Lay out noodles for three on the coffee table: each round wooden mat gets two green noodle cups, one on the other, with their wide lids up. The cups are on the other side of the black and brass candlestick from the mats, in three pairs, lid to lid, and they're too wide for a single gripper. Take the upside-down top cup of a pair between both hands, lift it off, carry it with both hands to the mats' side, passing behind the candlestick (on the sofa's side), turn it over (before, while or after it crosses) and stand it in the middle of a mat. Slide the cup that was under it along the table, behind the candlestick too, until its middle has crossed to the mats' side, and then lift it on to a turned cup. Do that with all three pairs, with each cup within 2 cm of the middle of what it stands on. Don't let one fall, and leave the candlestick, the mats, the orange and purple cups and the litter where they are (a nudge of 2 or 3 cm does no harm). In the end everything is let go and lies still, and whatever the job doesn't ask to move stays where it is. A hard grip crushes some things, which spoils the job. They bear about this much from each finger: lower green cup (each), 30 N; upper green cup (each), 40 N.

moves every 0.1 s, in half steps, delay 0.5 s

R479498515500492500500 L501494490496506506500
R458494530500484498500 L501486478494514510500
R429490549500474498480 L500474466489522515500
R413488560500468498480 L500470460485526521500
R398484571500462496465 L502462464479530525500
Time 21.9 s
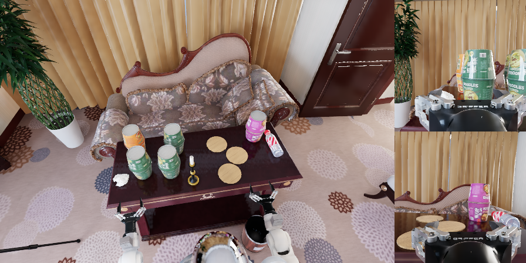C547 R577754396489498599599495511103e597771235 L403753373479495598598498521103e438762211

R390482575500458496476 L506458468475534527500
R384480576500458496465 L507452482475536529500
R384482576500458496475 L508456494473534529500
R382480574498458496464 L511462517473532529500
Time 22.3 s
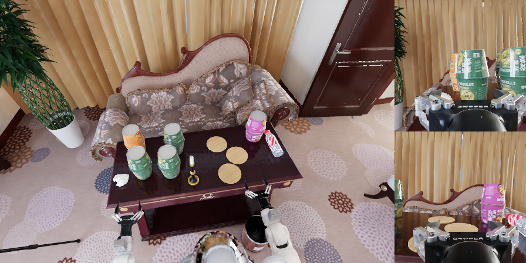C547 R564753404473498596596494527087e602773247 L404749367493501600599509507103e431754206

R386480572496458494476 L514464531473532527500
R382478570496458494468 L521472551475530525500
R384478570496460494479 L525478567477528525500
R378480568496462494481 L538488584479528521500
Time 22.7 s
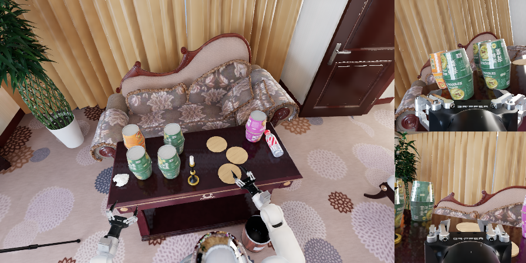C547 R537749420442500581581492558043e608775277 L407740364519524595593527475103e411738207

R377480564494462494493 L543492596481526519500e399404643
R375480556492462492500 L553506605483520515500e420402650
R375480552494464492500 L557514611485516513500
R384484540494470492500 L559522601490514509500
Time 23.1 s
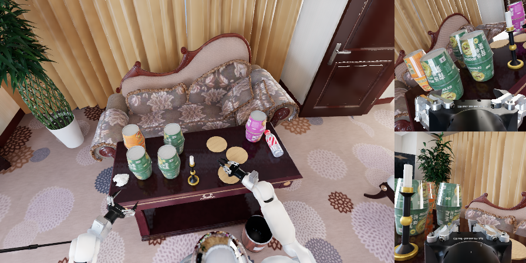C547 R516745431422504563562491578007e606772304 L412737372531543585581535453103e391726222

R394492529494474492500 L554522591494510508500
R419494516496480494500 L543524568494506504500
R435496511496486496500 L535518554496504502500
R468500506498494496500 L515510529
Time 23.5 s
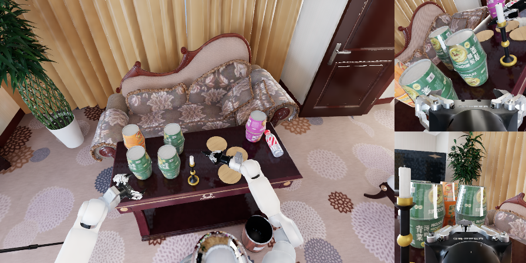C547 R488741442408511537536492593000e592762333 L425736396538557573567537436103e374707253

R488500503 L504506508
hold
hold
hold
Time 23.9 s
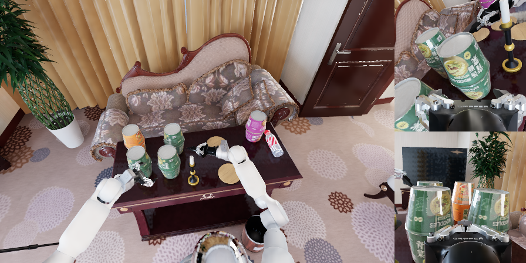C547 R473740444404515524524494597000e583754345 L433739408540560569563537432103e371698270

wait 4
R480500499498496500500 L515504517500504502500
R458500496498492498500 L530508534502506504500
R442498489500490498500 L540512544502506504500
R441498487500490498500 L538514548500506502500
R457500480498494498500 L532510540
R471498475e506498500 L522504531
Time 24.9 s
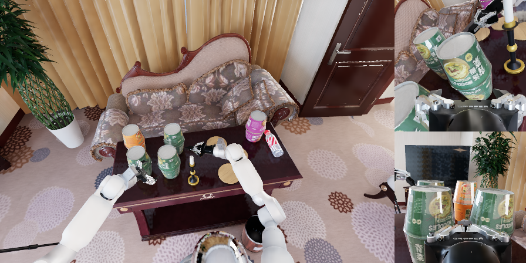C547 R471740445404516523522494597000e579752348 L434740410540560569563537431103e371695276

R479498473e516504495 L519498521500502500490
R481504473 L519494517500502500490
R481502473 L517490513500500500492
R479502471 L520490509
